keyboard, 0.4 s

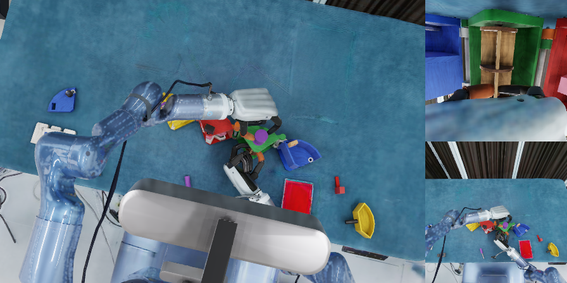R 113 1008 179, 50 1 87, -87 5 50, 3, tips 5 105 99, -7 112 129, -13 79 74, -29 85 66, -47 88 59. L 117 924 189, 20 76 -62, 95 -1 30, 32, tips -2 100 115, 15 131 135, 23 76 92, 36 81 76, 55 87 71. Camera 1103, 0 98 18, 100 0 0

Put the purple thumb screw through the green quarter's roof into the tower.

R> x3 L> f10 x32
